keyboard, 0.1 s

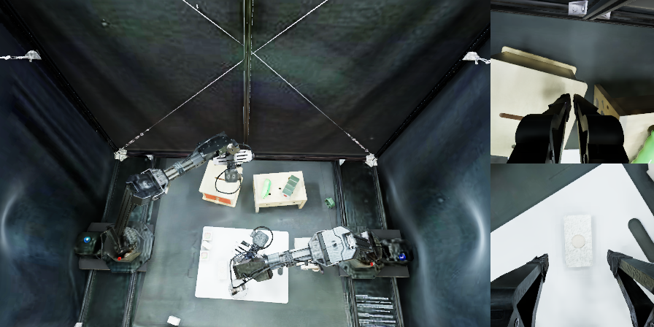R 50 1183 193, 29 85 44, 83 0 -55, 62. L -30 1113 525, 13 99 -1, 99 -13 6, 0. Camera 1256, 1 90 44, 100 -1 0

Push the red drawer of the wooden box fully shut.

L> d2 f1 w6 e1 x1
